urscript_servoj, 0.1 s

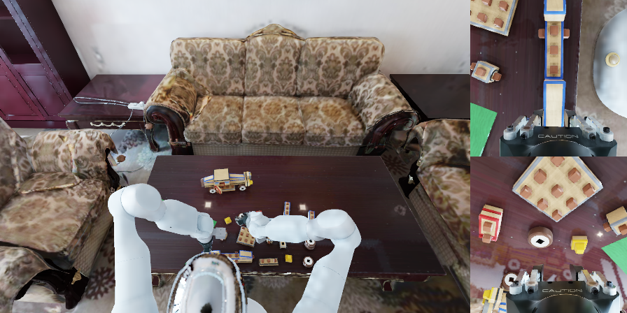R joints 30 61 -96 91 -69 3 -27, 614 -31 96, 61 34 -72, -48 88 0, 43. L joints -57 -78 125 -102 -86 27 14, 405 113 75, 1 -1 -100, -100 -4 -1, 31. Camera -81 -59 1262, 70 4 -71, 3 -100 -3
servoj([0.5274, 1.0606, -1.6830, 1.5841, -1.2022, 0.0557, -0.4647]) # right
rq_move(147) # right
servoj([-0.9957, -1.3637, 2.1818, -1.7877, -1.4980, 0.4705, 0.2458]) # left
rq_move(176) # left

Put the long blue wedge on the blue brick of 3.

rq_move(145) # right
servoj([-0.9847, -1.3644, 2.1839, -1.7886, -1.4994, 0.4701, 0.2348]) # left
rq_move(255) # left
